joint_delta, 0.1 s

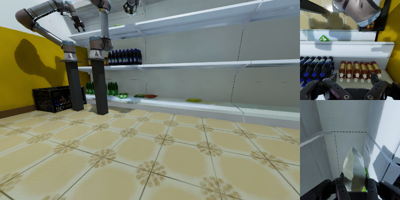R joints -8 -89 80 9 -39 -270, 305 -483 100, 85 52 1, 1 0 -100, 48. L joints 50 -146 113 -78 -72 -36, 262 271 -36, 47 1 -88, 0 100 1, 87. Camera -991 -1208 -608, 91 35 -23, 36 -93 0

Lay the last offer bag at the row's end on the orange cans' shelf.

R544514486490515508501 L500500500500500500501
